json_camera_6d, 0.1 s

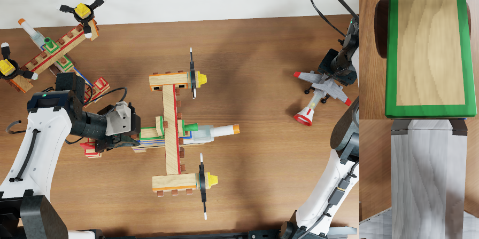R 469 -137 917, 17 13 98, 82 53 -21, 52. L -115 43 747, 72 22 66, 6 93 -37, 32. Camera 893, -1 -36 -93
{"right": {"position": [0.469, -0.137, 0.917], "rotation": [0.548, -0.836, 0.021, 0.820, 0.532, -0.212], "gripper": 0.052}, "left": {"position": [-0.115, 0.043, 0.747], "rotation": [0.692, -0.311, -0.651, 0.063, 0.925, -0.374], "gripper": 0.032}}

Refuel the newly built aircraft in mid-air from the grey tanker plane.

{"right": {"position": [0.465, -0.121, 0.936], "rotation": [0.547, -0.835, 0.059, 0.825, 0.525, -0.211], "gripper": 0.052}, "left": {"position": [-0.115, 0.044, 0.747], "rotation": [0.692, -0.313, -0.650, 0.064, 0.924, -0.377], "gripper": 0.000}}
